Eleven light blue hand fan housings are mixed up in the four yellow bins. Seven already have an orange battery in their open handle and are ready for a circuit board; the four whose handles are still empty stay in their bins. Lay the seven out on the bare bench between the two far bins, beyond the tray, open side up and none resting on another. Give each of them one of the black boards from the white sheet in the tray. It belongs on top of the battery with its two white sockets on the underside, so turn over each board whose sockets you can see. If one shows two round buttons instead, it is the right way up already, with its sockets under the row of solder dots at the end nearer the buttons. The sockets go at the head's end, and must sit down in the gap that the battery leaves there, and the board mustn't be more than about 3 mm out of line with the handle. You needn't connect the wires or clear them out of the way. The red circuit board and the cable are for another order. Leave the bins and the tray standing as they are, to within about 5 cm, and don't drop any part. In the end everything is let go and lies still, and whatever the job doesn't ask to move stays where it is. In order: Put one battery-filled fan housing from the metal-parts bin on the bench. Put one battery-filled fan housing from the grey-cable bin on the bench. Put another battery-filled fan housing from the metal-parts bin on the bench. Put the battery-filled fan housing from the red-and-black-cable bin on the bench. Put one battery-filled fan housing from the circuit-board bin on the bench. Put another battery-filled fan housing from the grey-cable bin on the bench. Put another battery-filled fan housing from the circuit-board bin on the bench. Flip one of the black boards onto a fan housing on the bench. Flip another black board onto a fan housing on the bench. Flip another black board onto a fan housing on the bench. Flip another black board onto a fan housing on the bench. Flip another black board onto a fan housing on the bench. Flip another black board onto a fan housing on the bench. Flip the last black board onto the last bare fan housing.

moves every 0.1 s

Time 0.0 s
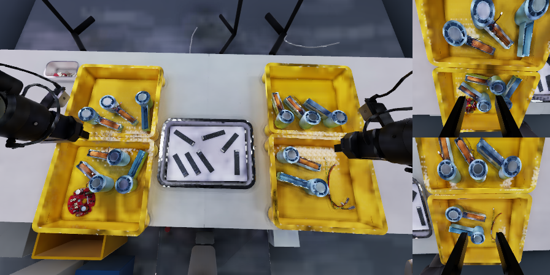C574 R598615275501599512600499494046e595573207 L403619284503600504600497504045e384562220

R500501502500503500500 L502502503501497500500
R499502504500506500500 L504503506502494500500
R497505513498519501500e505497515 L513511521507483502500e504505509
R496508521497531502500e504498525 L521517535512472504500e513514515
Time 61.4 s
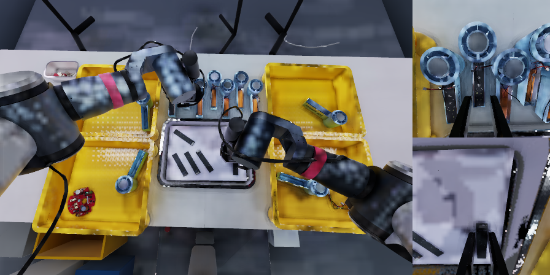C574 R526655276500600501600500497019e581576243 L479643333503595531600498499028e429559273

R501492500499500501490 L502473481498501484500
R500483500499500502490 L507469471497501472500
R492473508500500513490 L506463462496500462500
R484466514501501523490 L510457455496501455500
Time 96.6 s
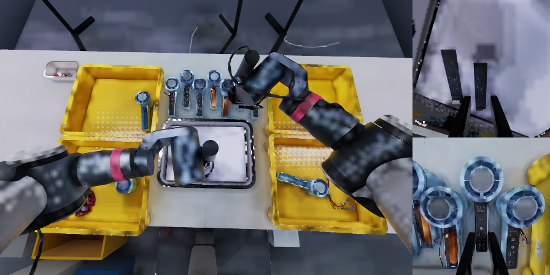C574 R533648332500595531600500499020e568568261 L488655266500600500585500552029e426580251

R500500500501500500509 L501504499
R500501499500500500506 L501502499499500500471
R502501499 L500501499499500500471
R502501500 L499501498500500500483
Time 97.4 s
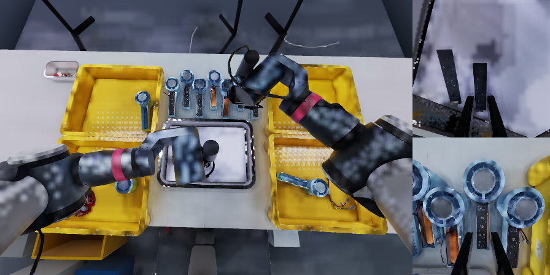C574 R533647332500595532600500500028e569568261 L488655266500600500586500552019e426580251

R499485495500500502500
R499479492499501504500 L499500499
R491474483498501516500 L499492500500499499490
R483470474498501527500 L499484500500498499490
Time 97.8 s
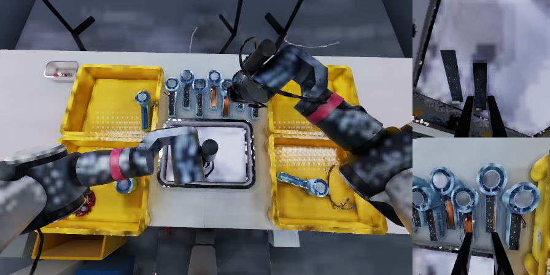C574 R528637327483594530598519499028e577568256 L488653266500600500585500552019e425579251

R479465464497500536500 L502480505500489493490
R473459458496498543500 L505479509499480487490
R475457456496498545500 L504476514495470482490
R475457456497499545500e510519445 L506473516493463477490
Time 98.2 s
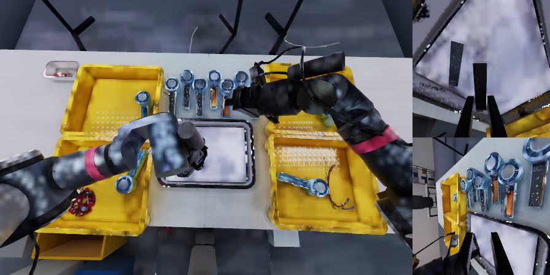C574 R516618310428565524567574501028e590571238 L490643271522598499560488579019e417579246

R475458456497499544500e493525446 L504471520489461476490
R472457457496498545500 L504471518485462475490
R477464464497498538500 L504470521482463476490
R481472471498498531500 L503471519479465476490e497508472
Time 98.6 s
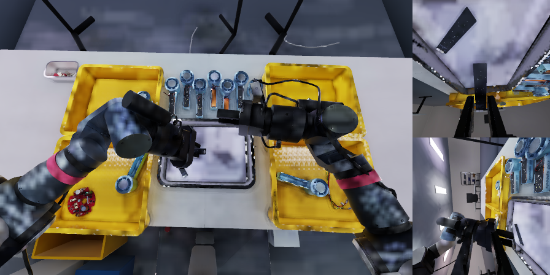C574 R504601293403512519513599501028e584581220 L492631278556583498505499600019e409580236

R489482482499499519500 L503470521476466476490e504509477
R495493491499500508500 L504471520472468475490
R499497497 L504470522470472475490
L503471521468475476490
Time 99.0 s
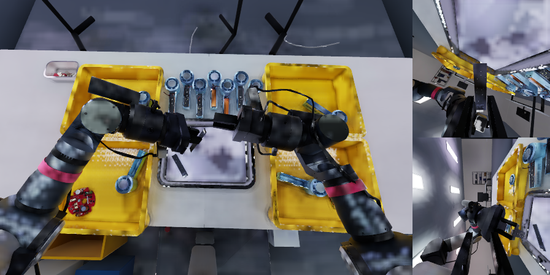C574 R502598290402500519500600500028e580583217 L494618286583556498470546584019e412583230

L503471520465479476490
L503471519463482476490
L504470521462486476490
L504470521462489476490
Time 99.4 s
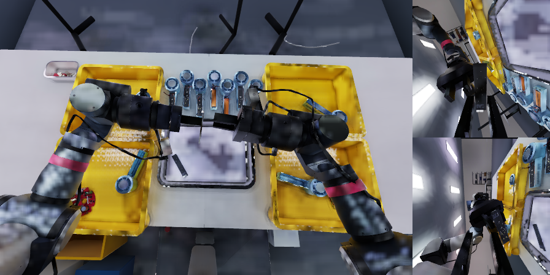C574 R502598290402500519500600500028e580583217 L496606294597522498480591535019e418585233

L503474518467493480490
L502478514472496483490
L502486510483498489490
L501494505493499495490
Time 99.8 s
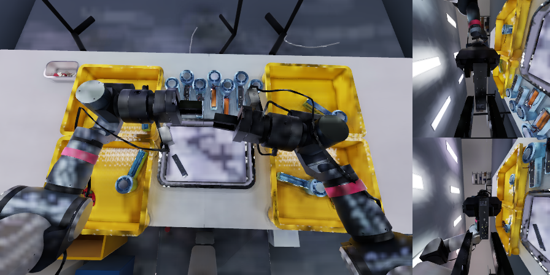C574 R502598290402500519500600500028e580583216 L497599299600502499498600501019e422585237

L500497502497500498490
hold
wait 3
R498501501499500500500
R496502503498501500500
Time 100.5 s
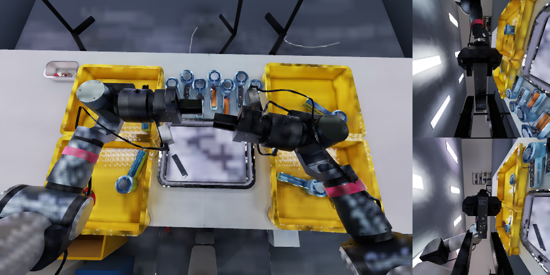C574 R502598290402500519500600499028e579583217 L497598299600500499500600500019e423585237

R491502504
R487502504
R487501503
R489500502
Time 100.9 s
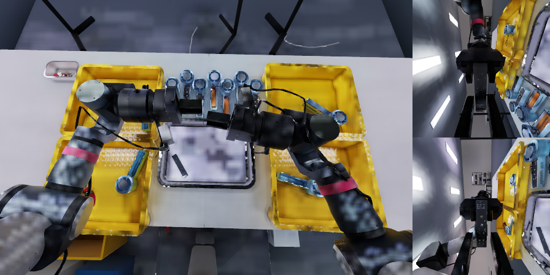C574 R498598291402500520500600499028e577584218 L497598299600500499500600500019e423585237

R493500501
R497500501
R499500501500500500473
R499501501500500500473 Le495498501
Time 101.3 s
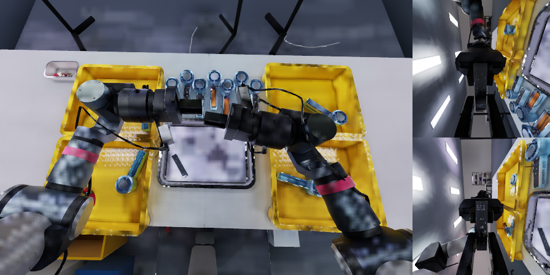C574 R496598291402500520500600499019e577584218 L497598299600500499500600500019e423585237

R499501500500500500483 Le495498501
R499501500500500500483
R500501500500500500483
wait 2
L500500500500500500514
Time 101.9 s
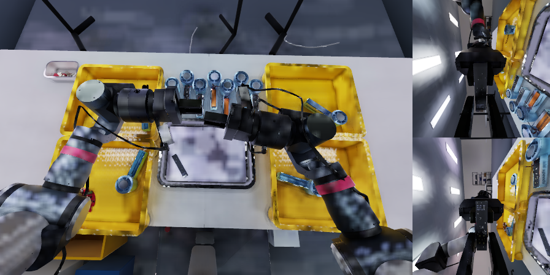C574 R496598291402500520500600499019e577584218 L497598299600500499500600500019e421584238

L500500500500500500512
L500500500500500500508
hold
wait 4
R502500500 L495500500
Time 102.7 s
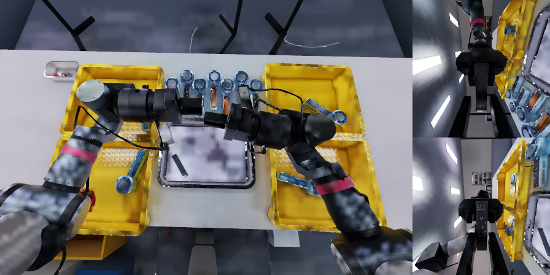C574 R496598291402500520500600499019e577584218 L497598299600500499500600500029e421584237

R505500499 L489500500
R510505501500500495490 L479502499503500502500
R515510504500501490490 L473505497506500503500
R514522513500502476490 L480512492517501510500
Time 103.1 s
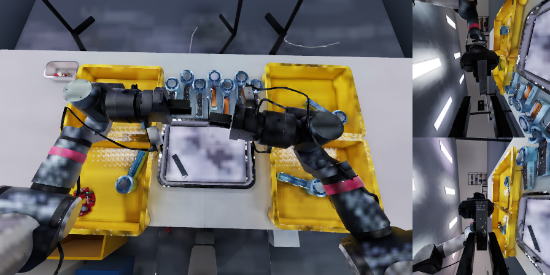C574 R500603293403513521513599498019e581582220 L489599298600505499495599509029e417583236

R512534519500503463490 L490519487526502517500
R512537523503502457490 L494524483533506521500
R512539523503500456490e509483544 L494527480538510523500
R507521515503500473490e497494527 L497515488521506514500
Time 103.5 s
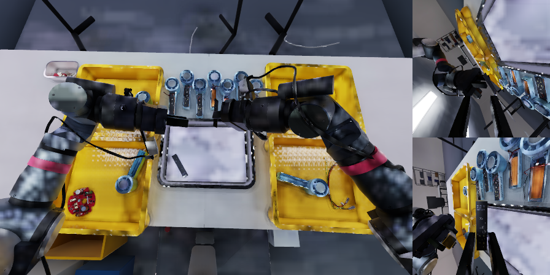C574 R506618302427564524566575498019e588575234 L486609292594534499472579554029e410582230

R506522517503500472490 L497515486520509514500
R512538522502501458490 L494524483532516521500
R510535527504500456490 L494527479534521524500
R509534525504500458490 L494527479533524525500
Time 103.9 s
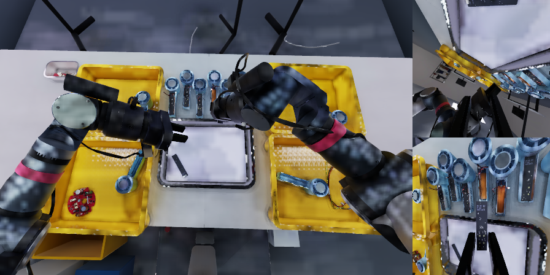C574 R512634311476593528597526498019e577574250 L483619285579562499472537589029e406580228

R506526518503500470490 L494527478530527524500
R502516511502500481490e465500515 L494527478527529524500
R503508506501501490490e481501506 L494526479524533524500
R499502501 L495525478522535524500
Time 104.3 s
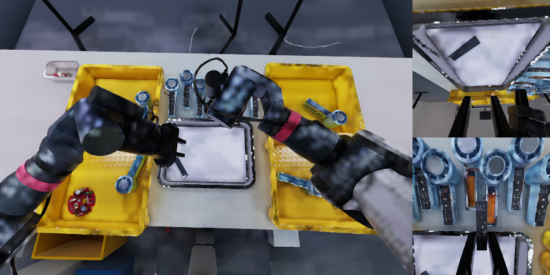C574 R513640314499595530600501499019e564573257 L480630277551586499512493599029e403578231

L494526479518537524500
L495526478514538525500
L494525482511538524500e520504523
L495524480508538523500e525505521
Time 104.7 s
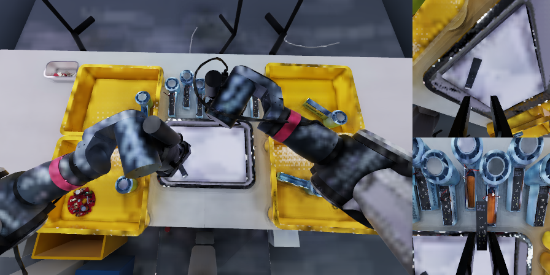C574 R513640315499595530600501499019e564573257 L477641268516599500567489573029e408578240

L496519485504529517500
L498513489501521512500
L498507496501511507500
L500503498500504503500
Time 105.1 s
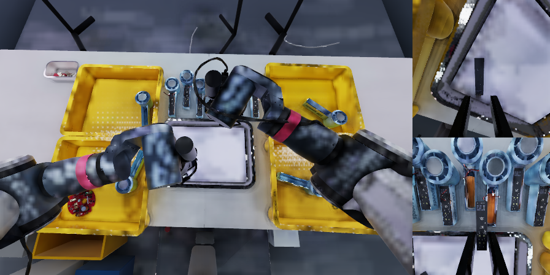C574 R513640315500595530600501499019e564573257 L477646264501600500585499553029e414579245

hold
Le500497505
Le499497504
hold
